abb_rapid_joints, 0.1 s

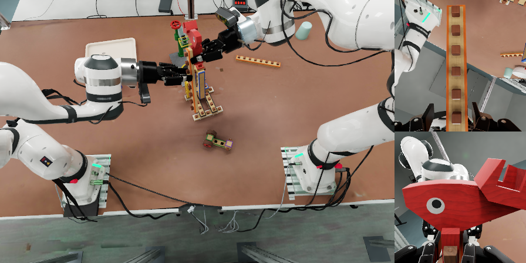R joints 9 -9 30 -133 95 108 -98, 277 4 425, -35 92 -17, 86 25 -44, 31. L joints -38 -26 -18 -151 -126 144 -76, 243 24 382, 12 -95 -29, 87 24 -44, 57. Camera -257 11 1030, 39 -1 -92, -5 -100 -1
T_ROB_R: MoveAbsJ [8.8,-9.1,30.1,-133.3,95.0,107.9,-98.0], vmax, fine, tool0;
T_ROB_R: g_MoveTo 31.4;
T_ROB_L: MoveAbsJ [-38.4,-26.2,-18.4,-151.2,-125.7,144.4,-76.4], vmax, fine, tool0;
T_ROB_L: g_MoveTo 57.4;

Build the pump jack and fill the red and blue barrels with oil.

T_ROB_R: g_MoveTo 0.0;
T_ROB_L: MoveAbsJ [-37.8,-25.0,-18.7,-150.3,-126.0,144.6,-75.5], vmax, fine, tool0;
T_ROB_L: g_MoveTo 57.6;
